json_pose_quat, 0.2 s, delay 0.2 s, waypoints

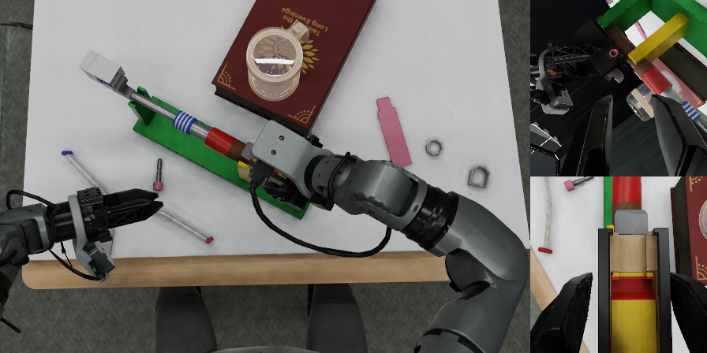R 287 -33 154, 30 49 -82, 86 -51 1, 53. L 245 136 156, 23 -93 -28, 49 36 -79, 28. Camera 125 -11 952, 18 -1 -98, -4 -100 0
{"right": {"position": [0.287, -0.033, 0.154], "rotation": [0.146, -0.829, -0.471, -0.265], "gripper": 0.053}, "left": {"position": [0.245, 0.136, 0.156], "rotation": [0.244, 0.145, 0.788, -0.546], "gripper": 0.028}}

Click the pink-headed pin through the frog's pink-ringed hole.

{"right": {"position": [0.289, -0.031, 0.186], "rotation": [0.147, -0.827, -0.470, -0.271], "gripper": 0.054}, "left": {"position": [0.250, 0.146, 0.150], "rotation": [0.238, 0.004, 0.786, -0.571], "gripper": 0.027}}
